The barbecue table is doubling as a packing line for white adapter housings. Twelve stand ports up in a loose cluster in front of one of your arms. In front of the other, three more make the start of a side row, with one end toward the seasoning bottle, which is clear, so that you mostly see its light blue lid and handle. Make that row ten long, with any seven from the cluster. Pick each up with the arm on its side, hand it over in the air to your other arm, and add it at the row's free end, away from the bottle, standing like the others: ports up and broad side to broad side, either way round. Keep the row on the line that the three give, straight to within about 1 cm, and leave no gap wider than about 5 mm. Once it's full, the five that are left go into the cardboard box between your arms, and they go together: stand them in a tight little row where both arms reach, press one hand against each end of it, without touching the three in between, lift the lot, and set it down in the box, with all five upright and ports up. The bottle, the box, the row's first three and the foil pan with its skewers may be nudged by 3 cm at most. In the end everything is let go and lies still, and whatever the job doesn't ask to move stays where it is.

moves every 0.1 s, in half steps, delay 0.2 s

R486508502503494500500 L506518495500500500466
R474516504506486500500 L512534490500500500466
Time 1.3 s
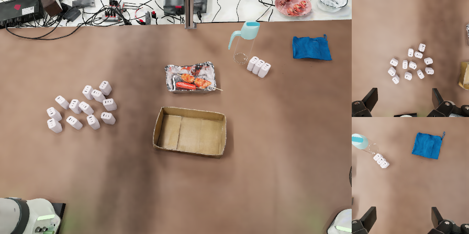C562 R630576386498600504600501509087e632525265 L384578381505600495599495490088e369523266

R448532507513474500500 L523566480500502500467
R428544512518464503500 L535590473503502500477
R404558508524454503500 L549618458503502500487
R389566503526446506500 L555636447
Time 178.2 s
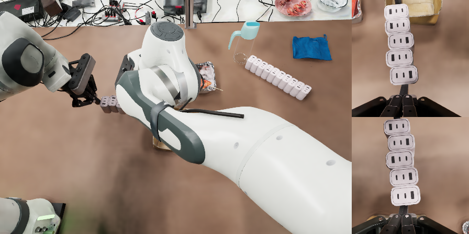C562 R463655342469595506517500599000e559567249 L424653346530595498483503401000e382523251

R559470468501500507500 L628494483493500492500
R564468467501498507500 L633496486495498491500
R551468470499498508500 L621498491495498491500
R554466467499498508500 L628498490496498493500
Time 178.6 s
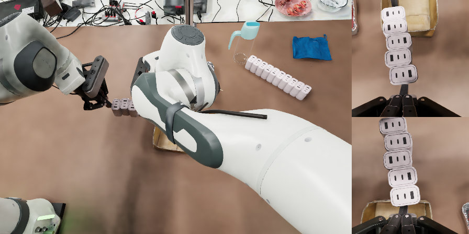C562 R474656340470595506518499598000e563560244 L435652342530595496482501402000e382523251

R558464466499498508500 L634498490496498493500
R543462471499498508500 L621498494496500493500
R549462468498498510500 L628498493496500493500
R554462467498498510500 L635498492496500493500
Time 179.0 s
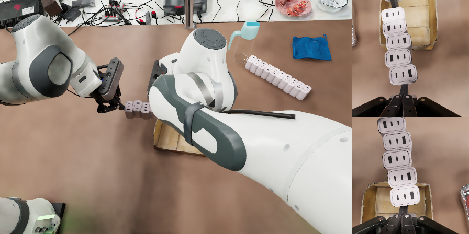C562 R486656337470595507518498598000e568554240 L446652339530595496483501401000e383523253

R541462470498498510500 L624498494498498491500
R546462468498498510500 L633498492497498490500
R551460467498498510500 L638498489497498490500
R538460470498498510500 L627496491497500490500
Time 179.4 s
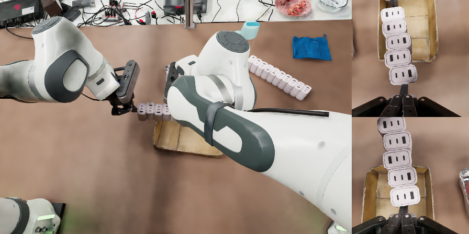C562 R497657335471595507518498598000e573548237 L457652337529596496483501402000e383524258

R542462469498498510500 L634494490495498488500
R541462470498496510500 L633494492495498488500
R535460473498496510500 L630494491495498488500
R529462475498496510500 L624494491495498488500
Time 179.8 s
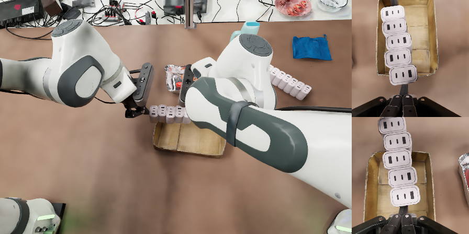C562 R507656333471595507518498598000e579543235 L467652335528596496482501402000e383524264

R517462477496496511500 L614494494495498485500
R507462481496496511500 L605494497495498485500
R497460484498498513500 L595494500497498487500
R487460488499498511500 L586494502497498487500
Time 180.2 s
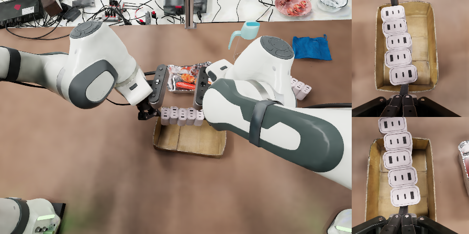C562 R516656331471596507518498598000e584538234 L476652333528596496482501402000e383525270

R481460487499496511500 L582494503498498489500
R478460490499496511500 L579494503498496489500
R479460491499496511500 L579494500498496489500
R479460494499496511500 L579492500498498489500
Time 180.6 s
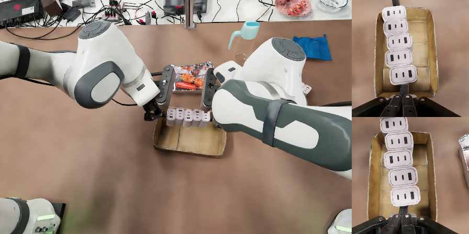C562 R521656329471595507518499598000e588536234 L481652332528596495482500402000e384527274

R475460495499496511500 L577492500497498487500
R468460496499498511500 L571494503497498487500
R462460499499498511500 L566494504498498489500
R457460500499498511500 L562494505498498489500
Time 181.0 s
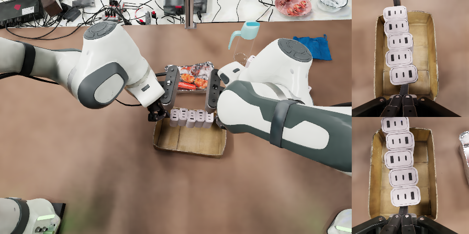C562 R524656328471596507518499598000e590535233 L484652331528596495482500402000e384527276

R457460500499498511500 L564494503498498489500
R457460500499498511500 L562494505498498489500
R456460501499498511500 L562494505498498489500
R456460501499498511500 L561492503498498489500
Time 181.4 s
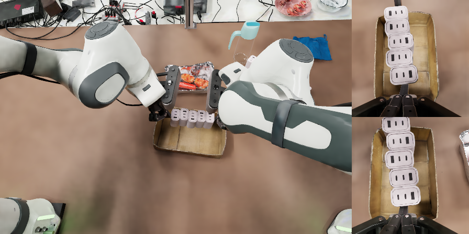C562 R524656328471596506518499598000e591535233 L485652332528596495482500402000e384527277

R456458501499498511500 L561492503498498489500
R456458501499498511500 L561492503498498489500
R456458501499498511500 L562492502498498489500
R456458501499498511500 L562494502498498489500
R456458501499498511500 L561494500498498489500
R454472502499498511500 L558508503498498489500
R450484503499498511500 L555524503498498489500
R449504505499498511500 L554548504498498489500
R447518506500498513500 L552568503498498489500
R447526512500498513500 L552584500498498489500
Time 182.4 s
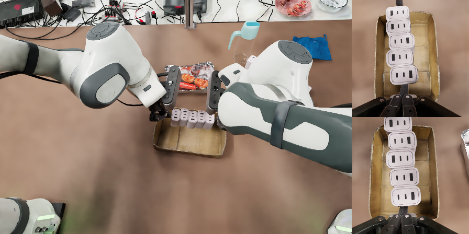C562 R524657327472596506518499598000e590535234 L485653332528596495482500402000e384528277

R448530516500500513500 L556594497495498488500
R449534520502500511500 L556596494497498490500
R449532523503500510500 L557592496497498490500
R447516524505500509500 L559570495498496489500
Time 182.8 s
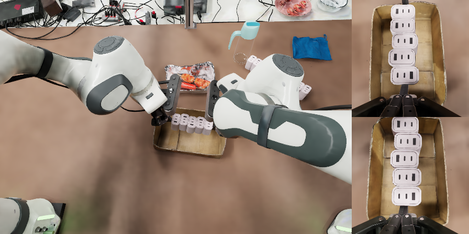C562 R524667325471595504517501598000e586537237 L485665333529596495482500402000e386532286

R446514526505500509500 L560558496499496490500
R444510524505500509500 L560548499499498490500
R444506524503500510500 L560538499501498492500
R446502526503500510500 L561534500499498490500
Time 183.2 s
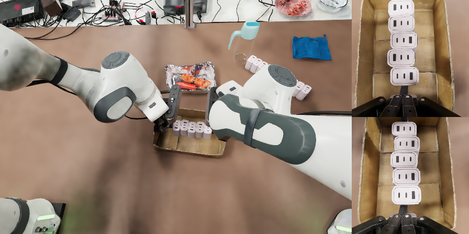C562 R524675325471596504517501598000e581541238 L485676332529595494482499402000e390537294

R444498524503498510500 L561530500499498490500
R444492524503498510500 L559522502501498489500
R441490524503500510500 L559522502502498490500
R440490522502500511500 L559522502502498490500
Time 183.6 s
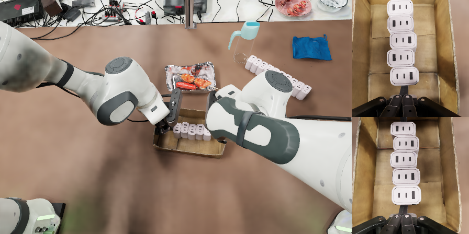C562 R525679325471596505517501599000e577543238 L485680332529595493482499402000e392539296

R442486521502500511500 L561518500501498492500
R442488521502500511500 L561518500501498492500
R442488521502500511500 L561520500501498489500
R439486521503500513500 L561518500501498489500
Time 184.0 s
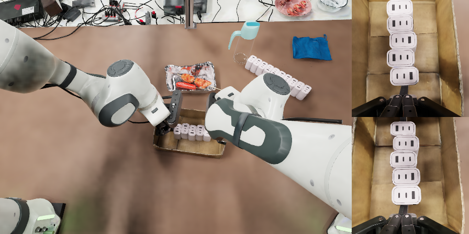C562 R525682326471596505517500599000e576545239 L485682332529596494482499402000e393541298

R439480521503500513500 L561514500501498489500
R439476521502498511500 L561510500502498490500
R438474519502498511500 L561508500502498490500
R438472519502498511500 L561508500501498492500
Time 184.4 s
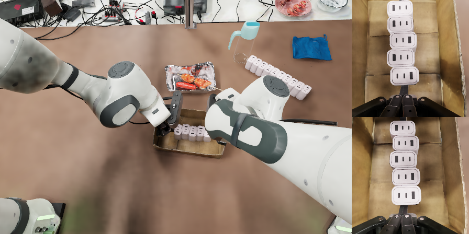C562 R525684326471596505517500598000e574546239 L486684332529595494482499402000e393542299

R438472519502500511500 L561506500501498492500
R438472519502500511500 L561506500501498492500
R438472519502500511500 L561506500501498492500
R438472519502500511500 L561506500501498492500
R438472519502500511500 L561506500501498492500
R438472519502500511500 L561506500501498492500
R438472519502500511500 L561506500502498490500
R438472519502500511500 L561506500502498490500
R436472521502500511500 L562506499502498490500
R500500500500500500500 L500500500500500500500
hold
L497500500
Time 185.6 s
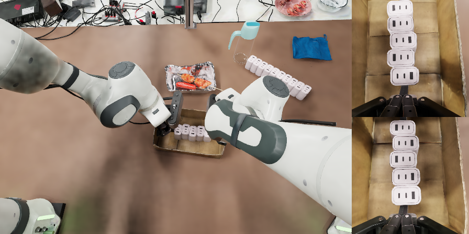C562 R525684326472596505517500599000e574546239 L486684332529596494482499402000e394542299

R495496504
R495494507
R494494505
R501494504 L492500499
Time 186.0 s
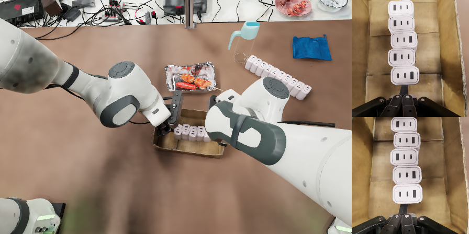C562 R526685325472596505517500599000e574546239 L486684332529595494482499402000e393542299

R507494502 L484500500
R510494499 L483500502
R511492498 L483500502
R510488497 L487496500
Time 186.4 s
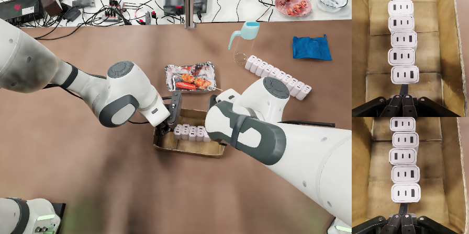C562 R526685326472596506517499599000e574546239 L485684332529595494482499402000e393541299

R510484497 L492492499
R509470495 L493478498
R509456495 L493466498
R509442492 L492454499
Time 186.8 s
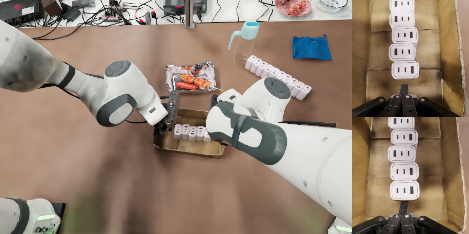C562 R527685326473596506518499598000e575546239 L483683333529595494483499401000e391541299

R508434488 L489446499
R510418484494502502540 L486430499500502503540
R513406481494504502540 L483416496500502503540
R513398478494504502540 L482406497500502503540
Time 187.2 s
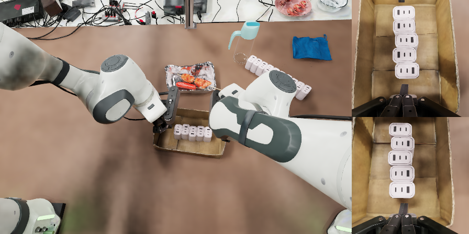C562 R528678327472596507516497599001e579542238 L483677333530595494483499401001e388538295

R513396475493504504540 L479400497500502503540
R512414474493504504540 L480414498500502503540
R510432475491504502540 L482428497501504502540
R509462477490504501540 L486456496501504502540
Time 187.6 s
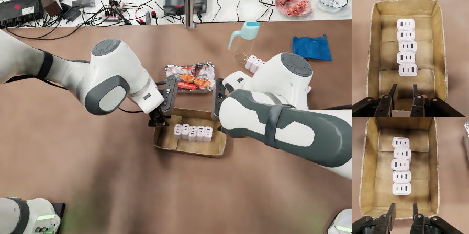C562 R529665328473596508515496599030e588536236 L483665333530595494483499401029e385532288

R509482479490504501539 L490476495500504500540
R506494482492504499530 L495490497497502500533
R505496485492504499520 L497496497497502500524
R502496487493504498511 L502498499496502498515
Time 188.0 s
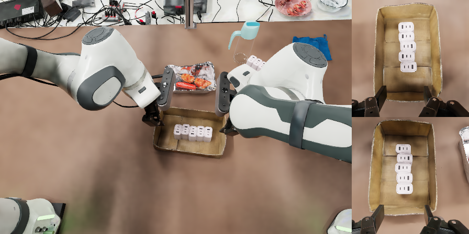C562 R530657327471595508516497599071e596531235 L481657333528596495483500401068e383528279

R501494489493504498500 L502498499497502497506
R501494492493502498500 L503496500
R500496494 L503496500
R499496498
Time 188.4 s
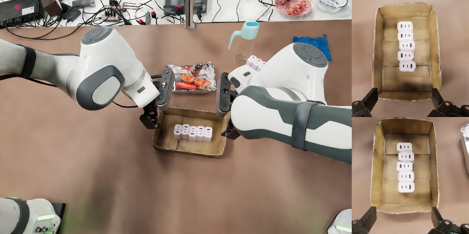C562 R530657325472596507517498599087e597531235 L480657333529596494483499402088e383528279

R497496500
R496496501
R496496501
R496498501
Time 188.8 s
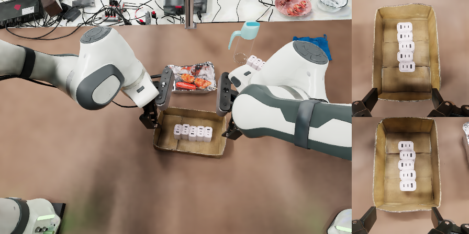C562 R531657325472596505517500598087e598531235 L480657333529595494482499402088e383528279

R496498501
hold
hold
hold
hold
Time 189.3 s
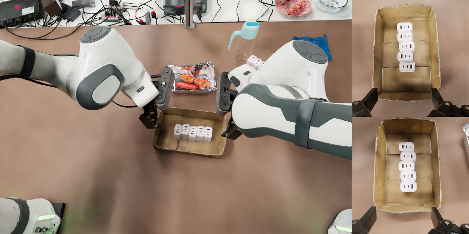C562 R530656325472596505517500599087e598530235 L480656333529595494482499402088e383528279

hold
hold
hold
hold
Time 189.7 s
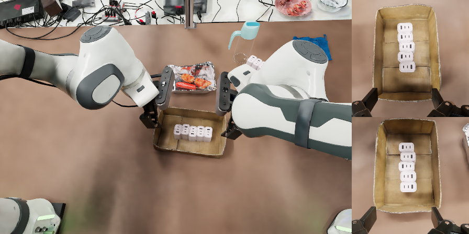C562 R530656325472596505517500599087e598530235 L480656333529595494482499402088e383528279

hold
hold
hold
hold
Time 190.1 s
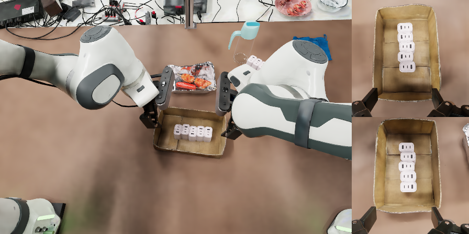C562 R530656325472596505517500599087e598530235 L480656333529595494482499402088e383528279

hold
hold
hold
hold
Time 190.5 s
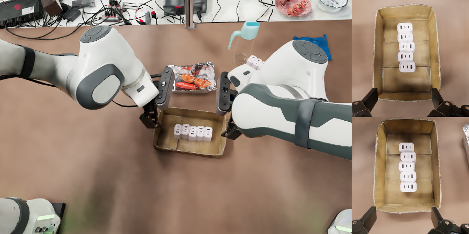C562 R530656325472596505517500599087e598530235 L480656333529595494482499402088e383528279

done
